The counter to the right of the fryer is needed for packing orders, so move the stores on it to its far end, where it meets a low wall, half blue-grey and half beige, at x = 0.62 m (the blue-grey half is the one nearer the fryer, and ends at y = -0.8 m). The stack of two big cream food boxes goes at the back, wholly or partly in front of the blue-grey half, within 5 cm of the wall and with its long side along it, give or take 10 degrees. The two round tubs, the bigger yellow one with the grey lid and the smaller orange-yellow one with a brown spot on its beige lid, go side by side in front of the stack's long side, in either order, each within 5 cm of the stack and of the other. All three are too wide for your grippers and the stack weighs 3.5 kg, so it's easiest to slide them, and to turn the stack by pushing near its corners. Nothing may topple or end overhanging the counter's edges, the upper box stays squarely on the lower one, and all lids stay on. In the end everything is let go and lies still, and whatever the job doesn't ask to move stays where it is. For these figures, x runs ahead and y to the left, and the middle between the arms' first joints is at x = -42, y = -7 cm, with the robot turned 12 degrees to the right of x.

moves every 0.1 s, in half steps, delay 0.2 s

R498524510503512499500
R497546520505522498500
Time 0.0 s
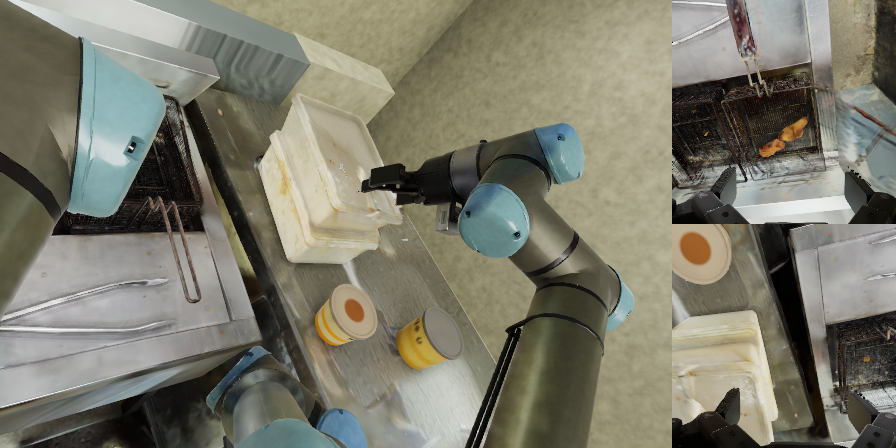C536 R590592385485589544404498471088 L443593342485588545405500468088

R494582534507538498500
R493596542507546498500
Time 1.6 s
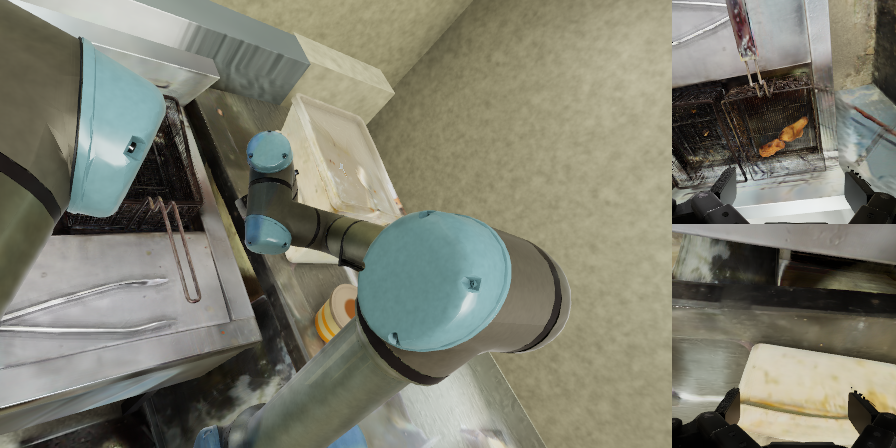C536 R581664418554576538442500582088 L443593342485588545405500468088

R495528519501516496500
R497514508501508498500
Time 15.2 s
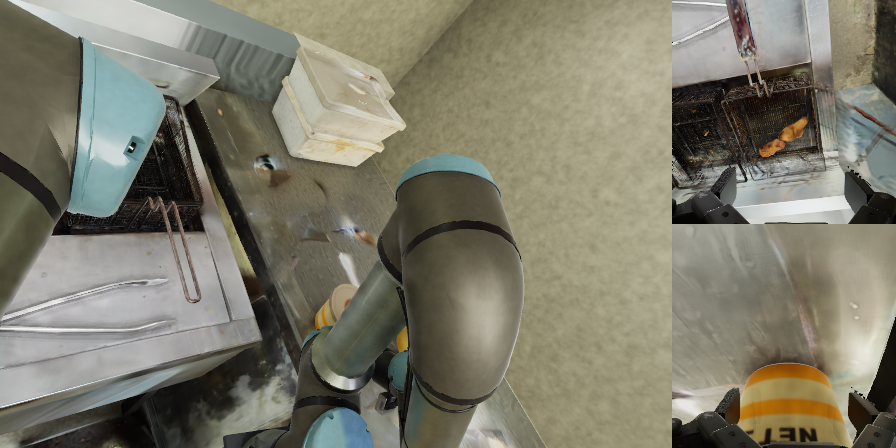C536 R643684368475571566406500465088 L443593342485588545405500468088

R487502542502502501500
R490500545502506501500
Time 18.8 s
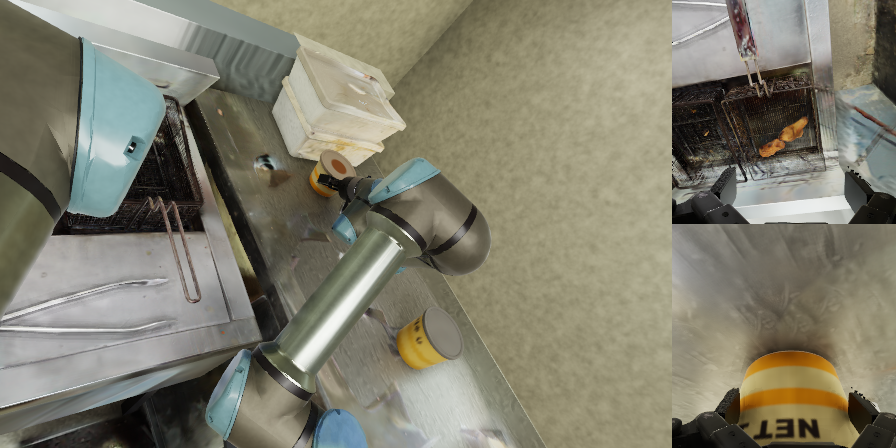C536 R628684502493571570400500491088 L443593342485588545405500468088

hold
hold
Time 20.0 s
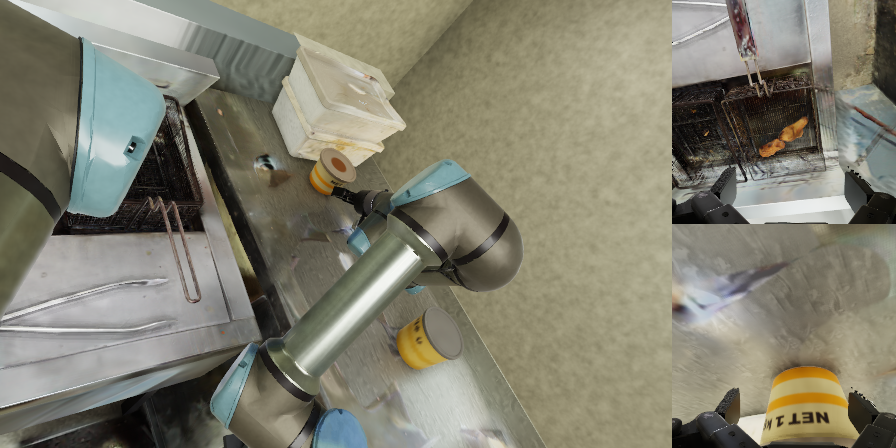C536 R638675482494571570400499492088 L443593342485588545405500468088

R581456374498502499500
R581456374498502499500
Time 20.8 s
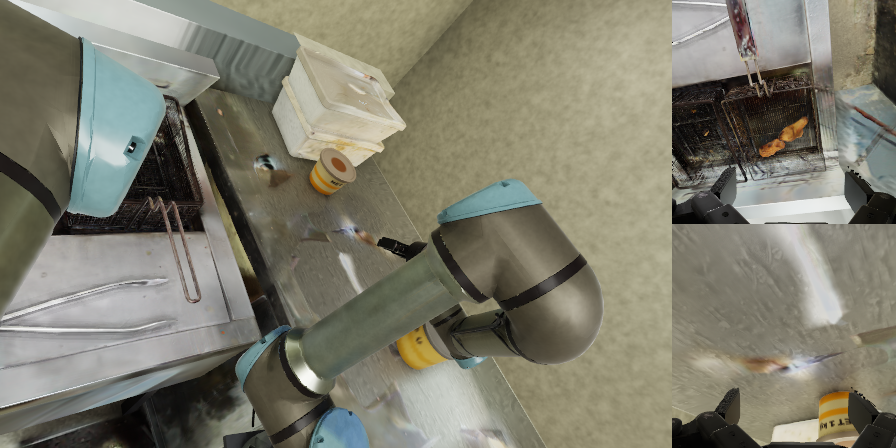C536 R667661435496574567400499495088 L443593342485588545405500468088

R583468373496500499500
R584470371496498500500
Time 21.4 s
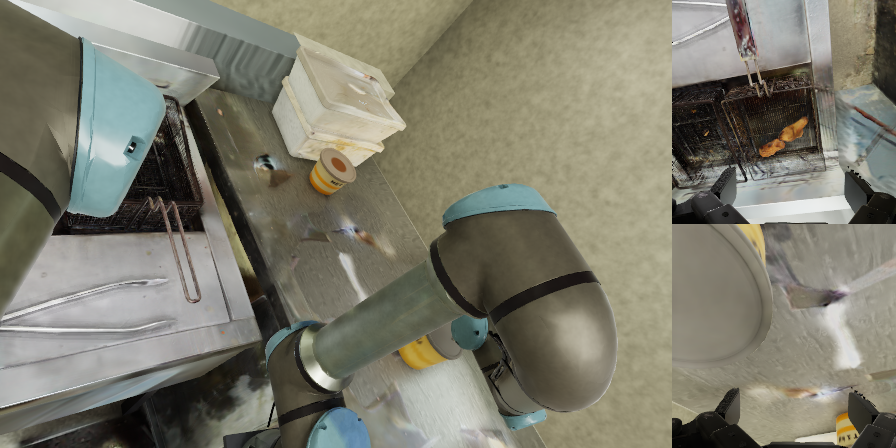C536 R690653400495577564400499494088 L443593342485588545405500468088

R589500375503488499500
R591508376504486500500
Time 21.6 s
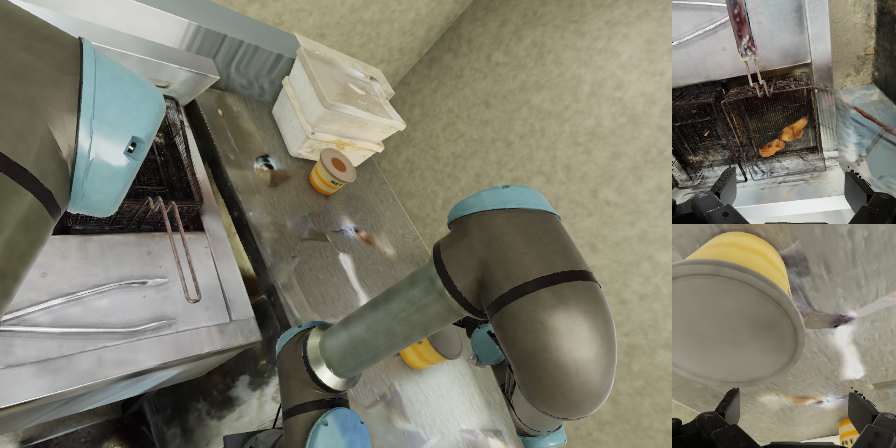C536 R700652386494577563400499491088 L443593342485588545405500468088

R583542384506484500500
R579564390508480501500
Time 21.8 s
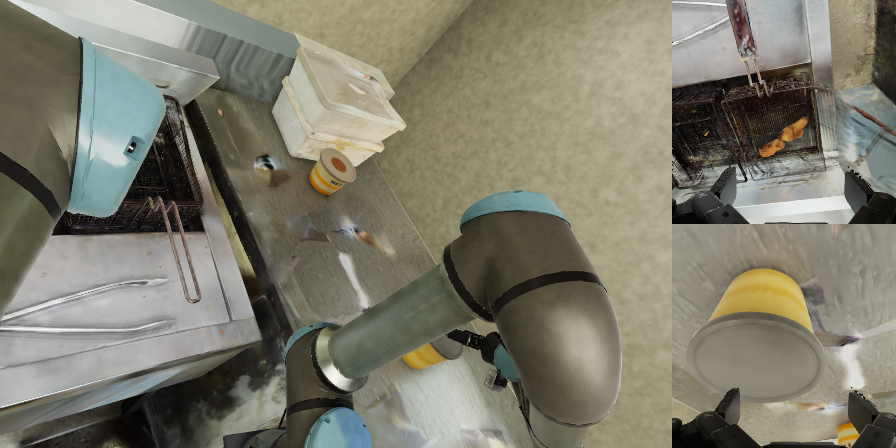C536 R706652377492577564401499488088 L443593342485588545405500468088

R556592416510480502500
R544598433510482502500
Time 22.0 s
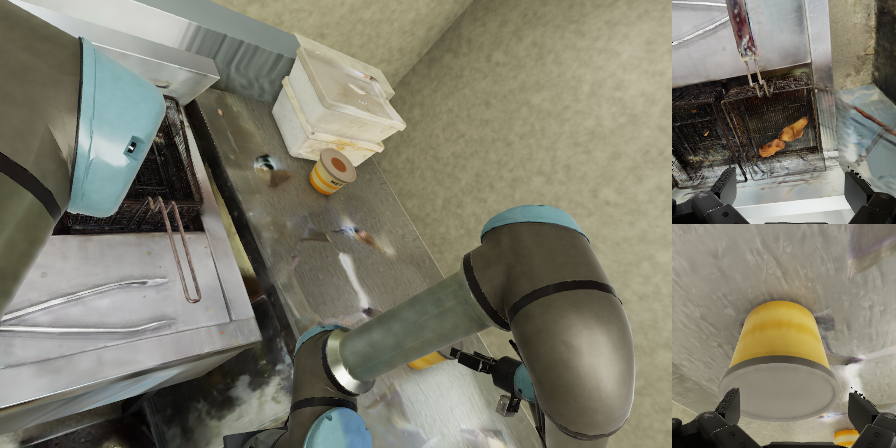C536 R713656367488575565402500482088 L443593342485588545405500468088

R523590461508486503500
R519572473506488502500
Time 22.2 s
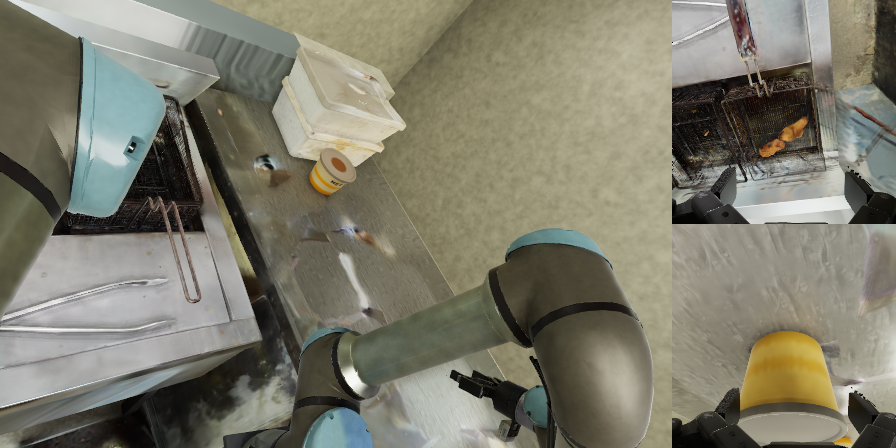C536 R719664359484573566403500476088 L443593342485588545405500468088

R509538488504494501500
R505516493
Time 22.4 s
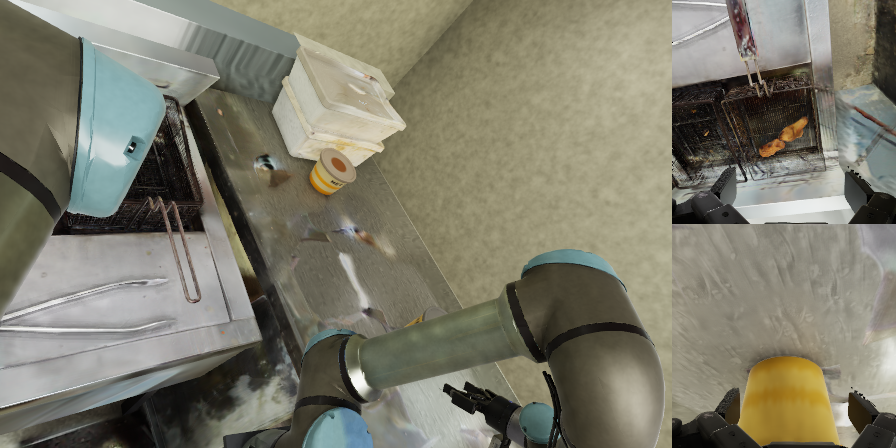C536 R721673356480572567404499472088 L443593342485588545405500468088

hold
hold
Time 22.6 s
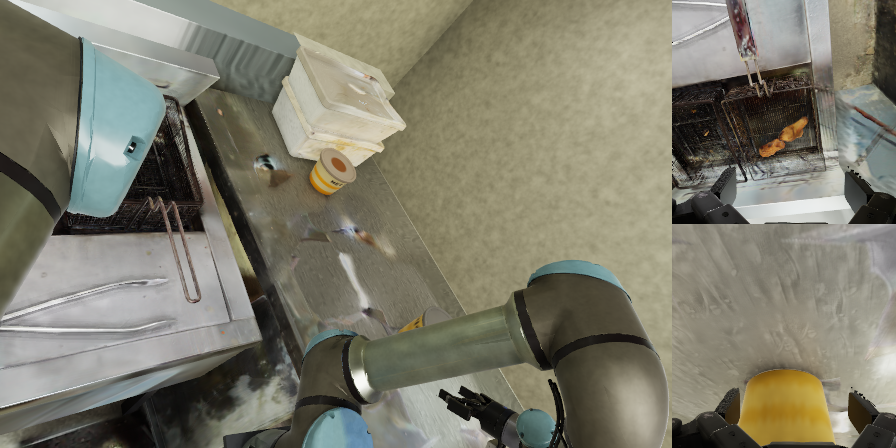C536 R721676355478571567405499470088 L443593342485588545405500468088

hold
R494514523
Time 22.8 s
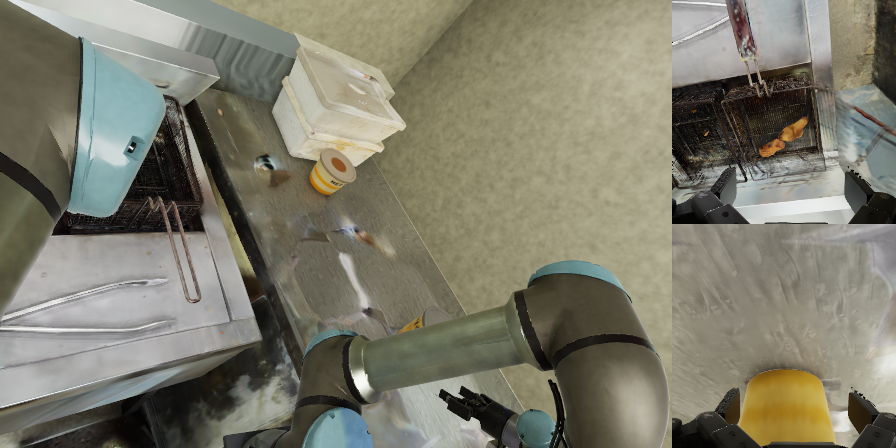C536 R721676354479571567405499470088 L443593342485588545405500468088

R490530545499498497500
R483542568
R483542570
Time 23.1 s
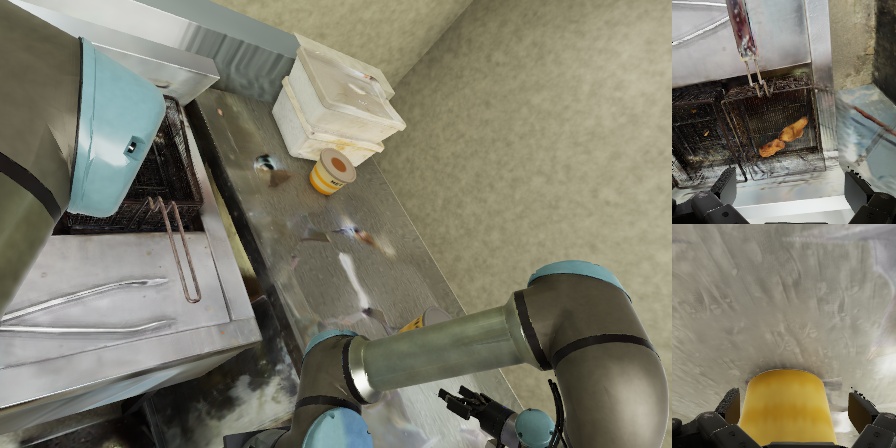C536 R721677356479571567405500470088 L443593342485588545405500468088

R479530569
R480516565
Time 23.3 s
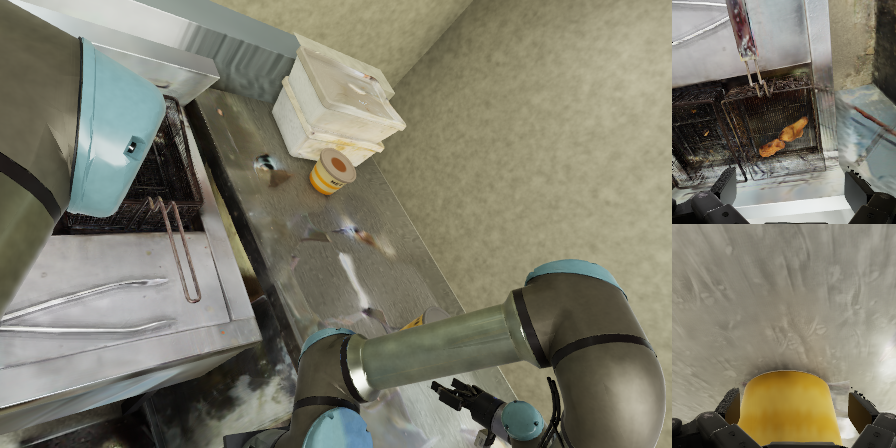C536 R720681363479571567405500469088 L443593342485588545405500468088

R482504555
R484502549
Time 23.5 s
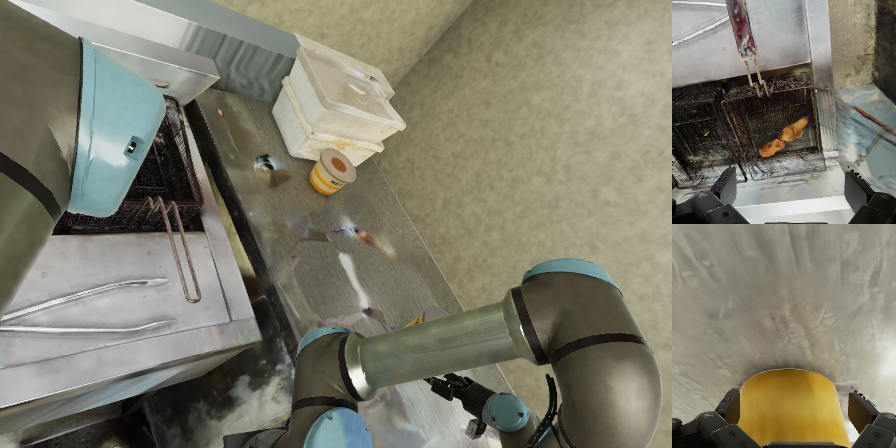C536 R718684369479571567405500470088 L443593342485588545405500468088

R487502542
R487500542
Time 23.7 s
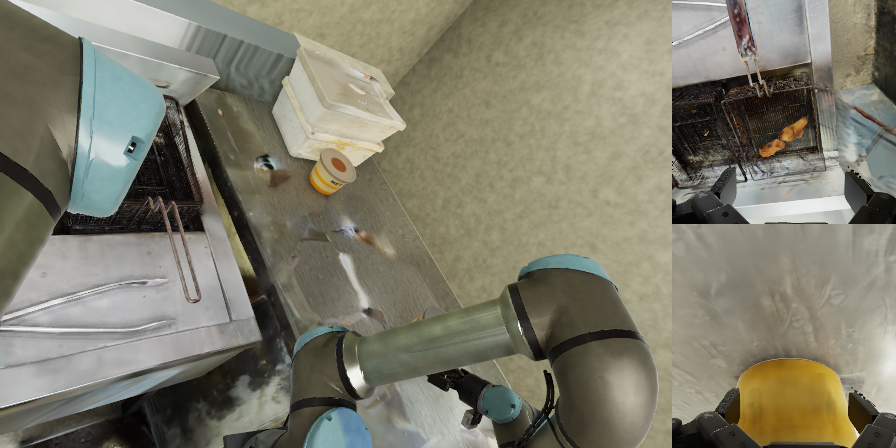C536 R716684374479571567405500470088 L443593342485588545405500468088

R485500548
R482500555
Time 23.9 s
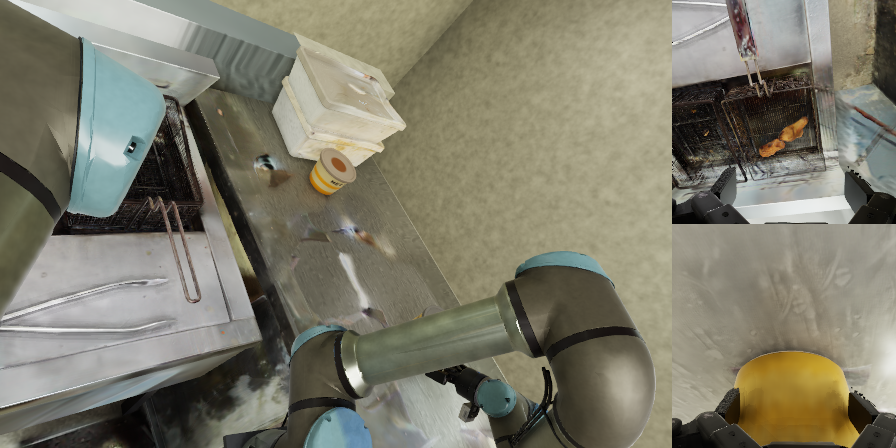C536 R715684378479571567405500470088 L443593342485588545405500468088

R478502571
R475500580
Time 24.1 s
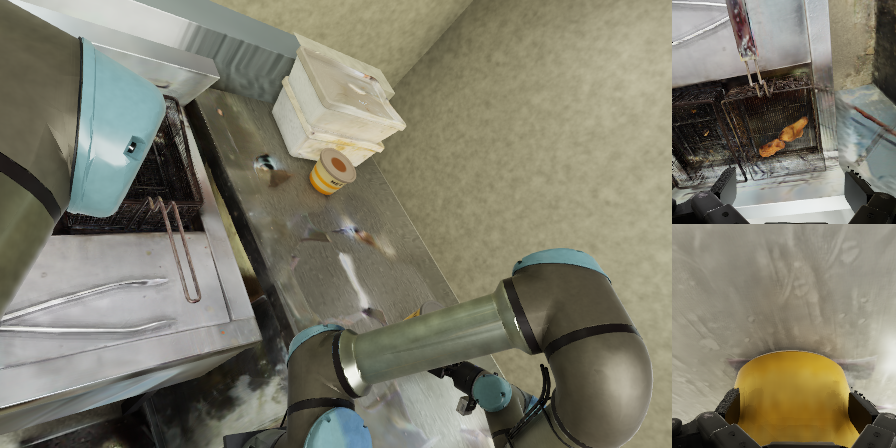C536 R714684382479571567405500470088 L443593342485588545405500468088

R470500593
R470500598
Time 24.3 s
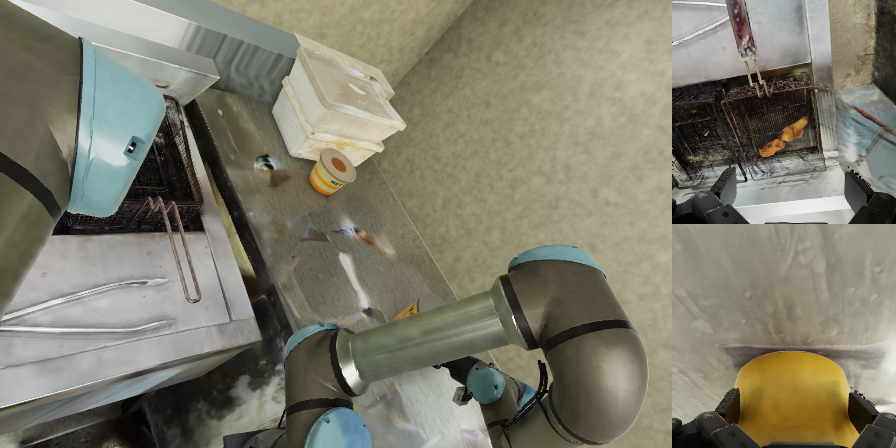C536 R712684388479571567405500470088 L443593342485588545405500468088

R469500602
R468500603
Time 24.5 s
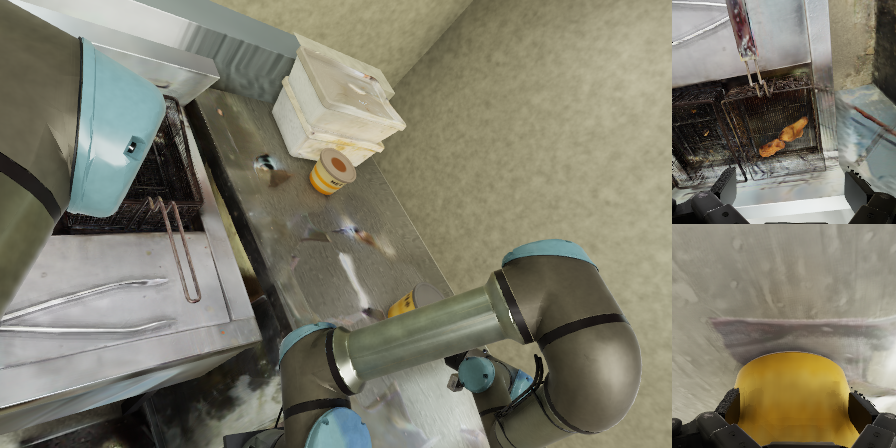C536 R709684397479571567405500470088 L443593342485588545405500468088

R468500603
R470500604
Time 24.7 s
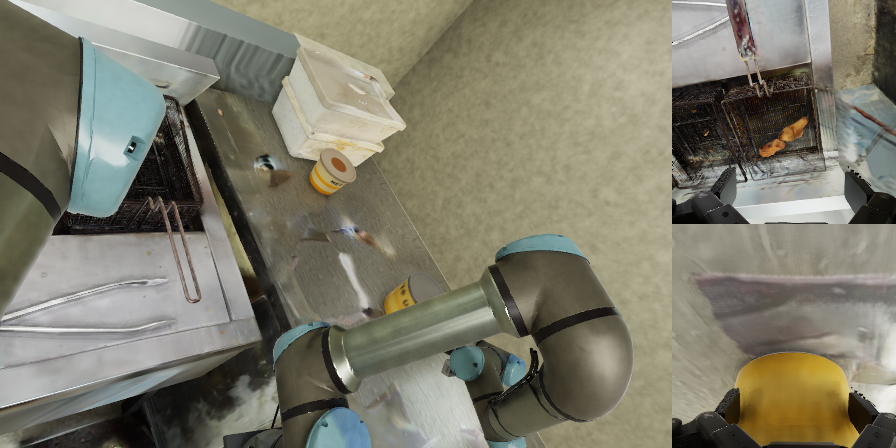C536 R706685406479571567405500470088 L443593342485588545405500468088

R470500604
R468500603500498500500
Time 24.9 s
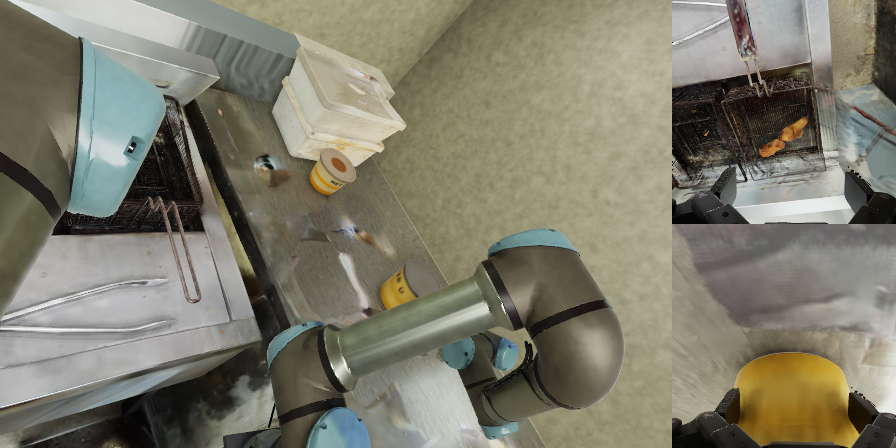C536 R703685415479571567405500470088 L443593342485588545405500468088

R468500603
R468500603
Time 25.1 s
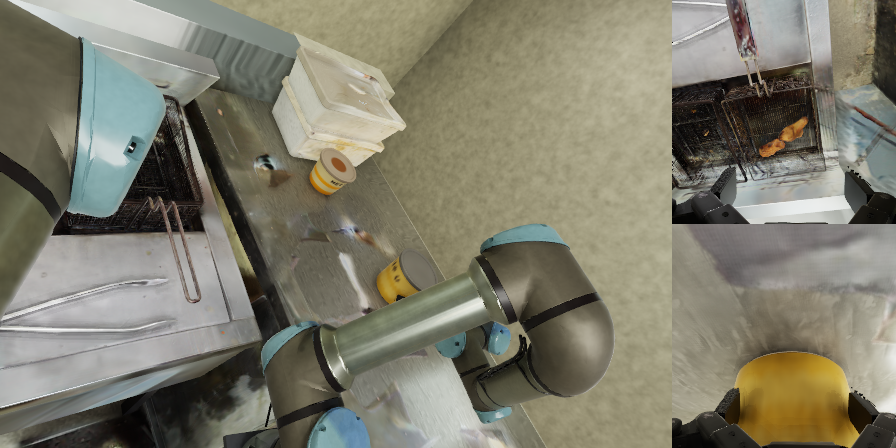C536 R700685425479571567405500469088 L443593342485588545405500468088

R468500603
R468500603500498500500
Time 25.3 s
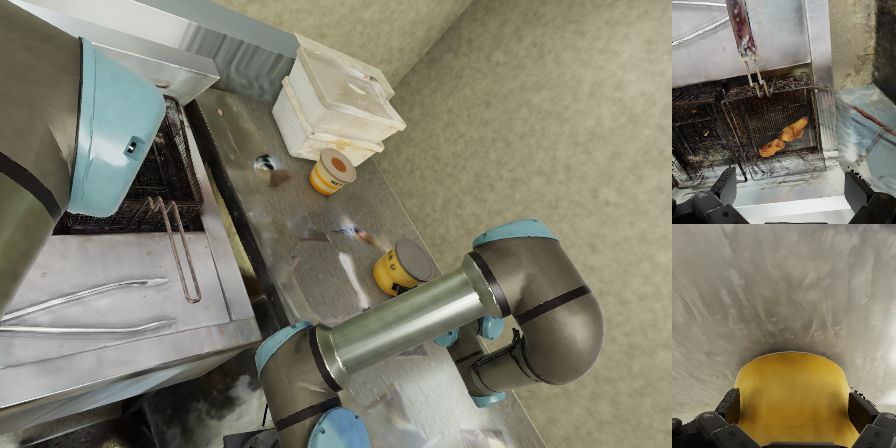C536 R697685436478571567405500469088 L443593342485588545405500468088

R468500603
R468500603
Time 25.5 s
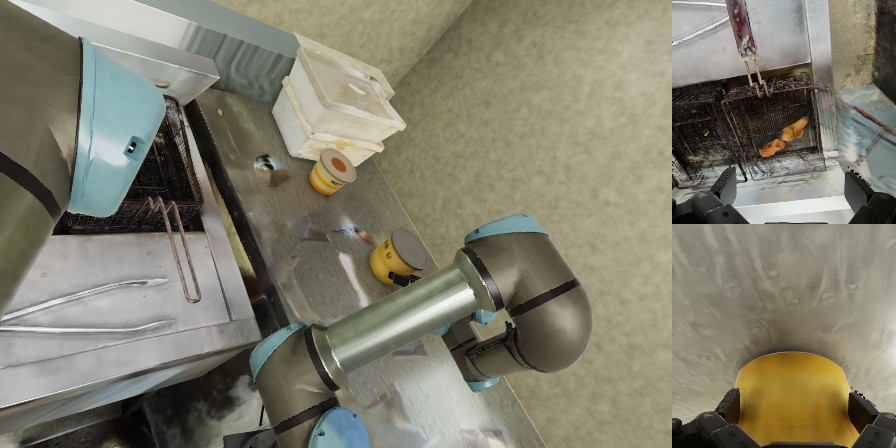C536 R694685443478571567405500469088 L443593342485588545405500468088

R466500603500498500500
R466500603
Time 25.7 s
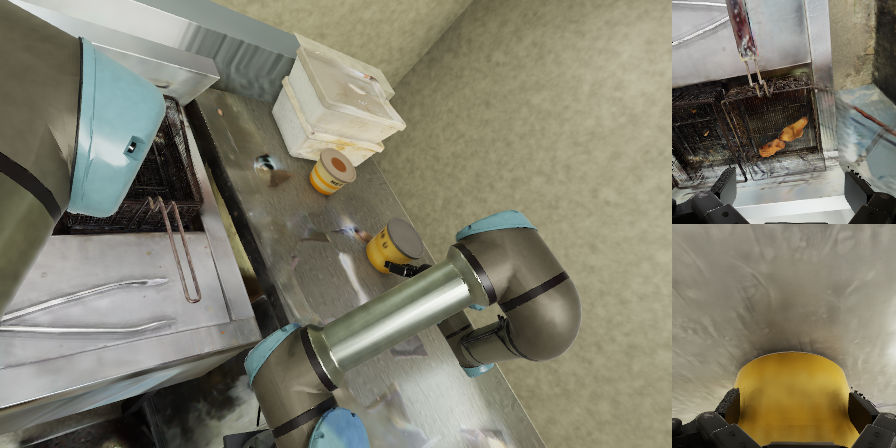C536 R692685453477571567405500468088 L443593342485588545405500468088

R466500605
R466500605500498500500
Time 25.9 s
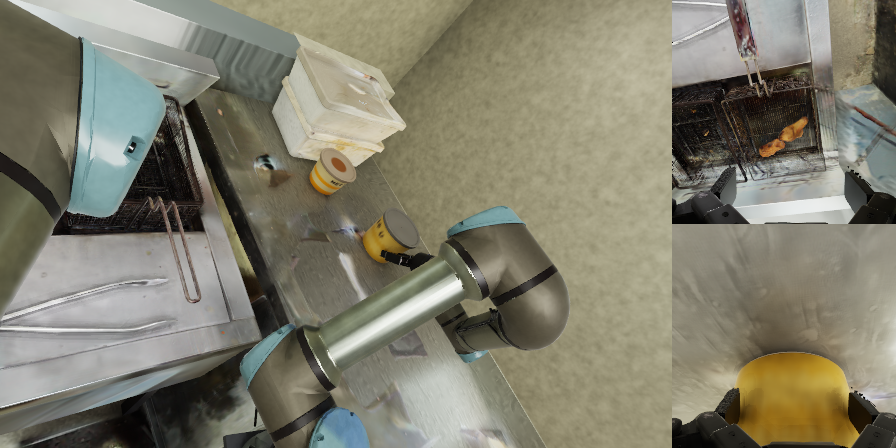C536 R688685462477571566405500467088 L443593342485588545405500468088

R465500602
R465500602
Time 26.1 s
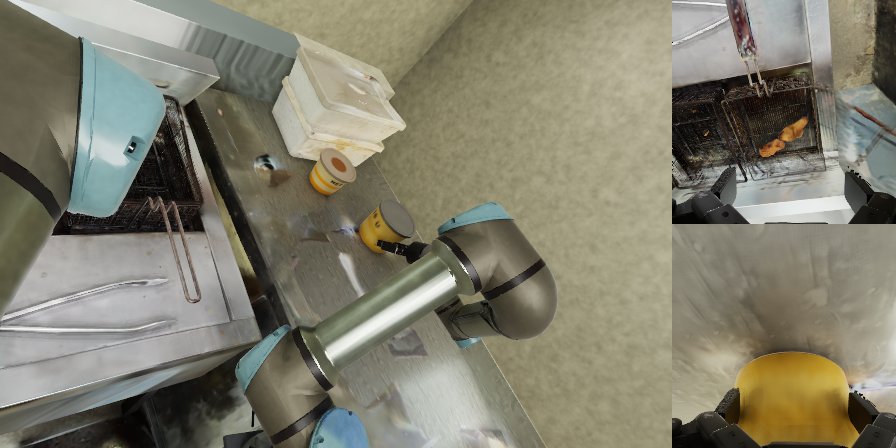C536 R685685471477571566406500467088 L443593342485588545405500468088

R463502601500498500500
R462502603
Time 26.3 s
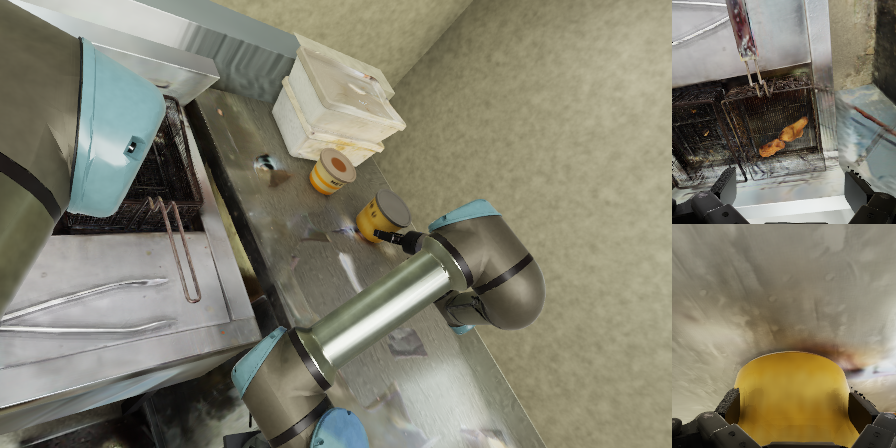C536 R682685481476571566406500466088 L443593342485588545405500468088

R461502601
R461502601
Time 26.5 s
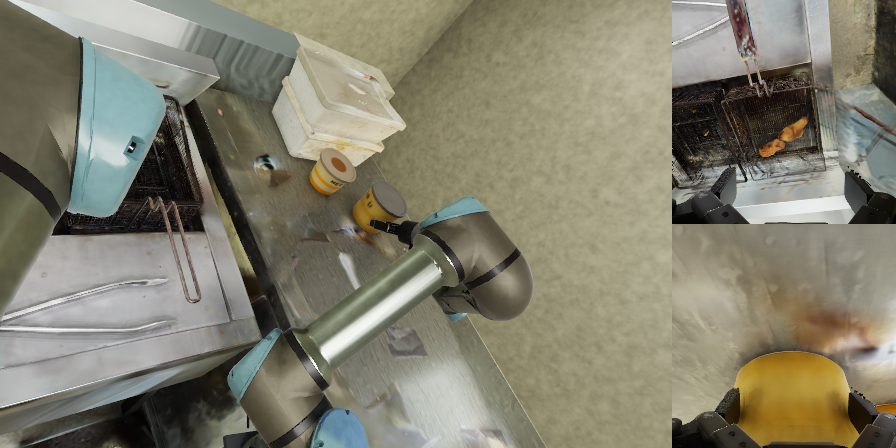C536 R679685490476571566406500466088 L443593342485588545405500468088

R460502598500498500500
R460500598
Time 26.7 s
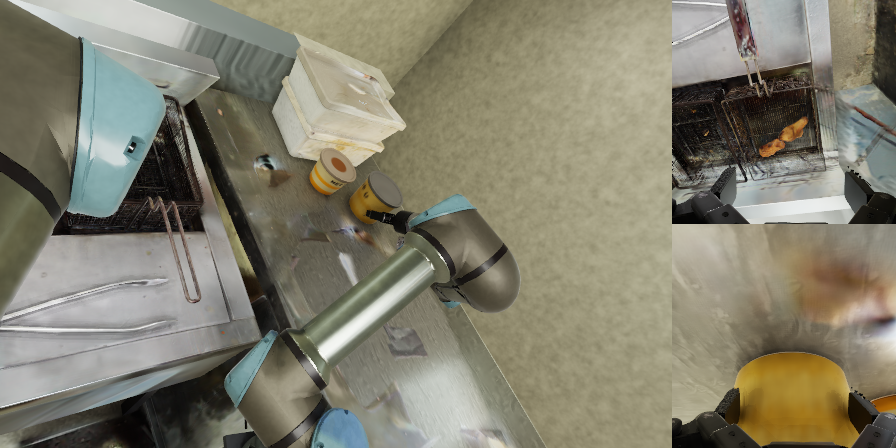C536 R675685499476571566406500466088 L443593342485588545405500468088

R463500584
R467500573
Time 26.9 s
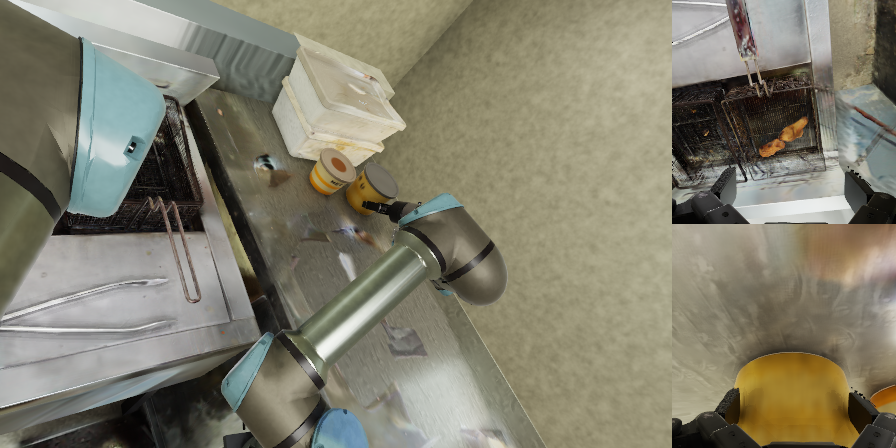C536 R672685508475571566406500465088 L443593342485588545405500468088

R481502540
R491502518
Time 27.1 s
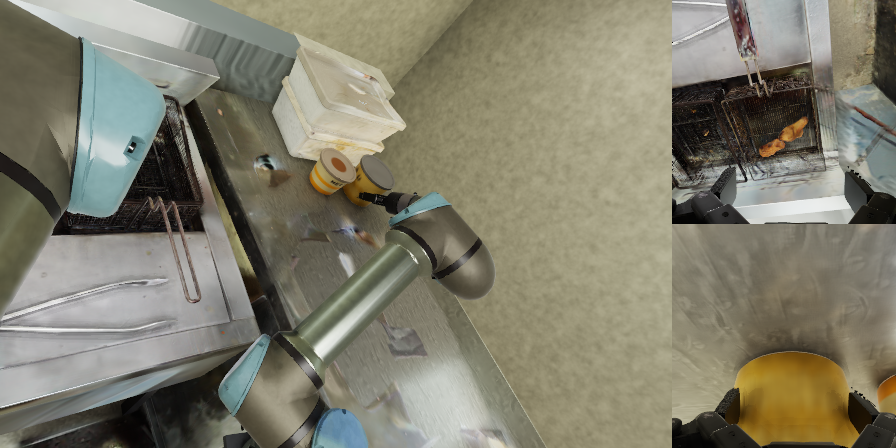C536 R668685517475571566406500465088 L443593342485588545405500468088

R500502500
hold
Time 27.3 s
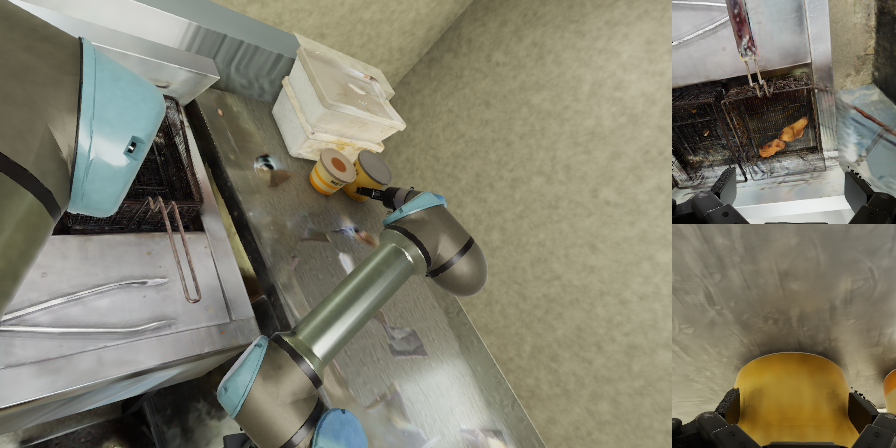C536 R667685519475571566406500465088 L443593342485588545405500468088

hold
R510496478
R518490456
R529472428
